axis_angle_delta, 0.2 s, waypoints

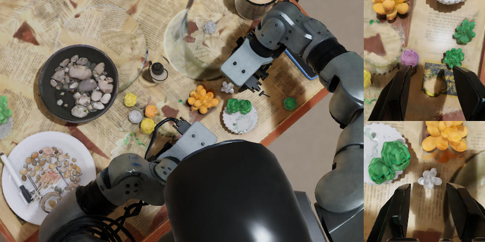R 262 -115 31, -25 47 -85, 89 45 -1, 36. L 153 10 46, 23 -43 -87, -87 -49 1, 44. Camera 88 49 913, 15 -5 -99, -31 -95 0

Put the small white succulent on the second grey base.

right position: 0.1 0.2 0.1; rotation: 0.72 -0.68 0.14 0.3; gripper: 3.7
left position: 0.9 0.6 0.2; rotation: -0.33 -0.18 -0.93 0.4; gripper: 4.4
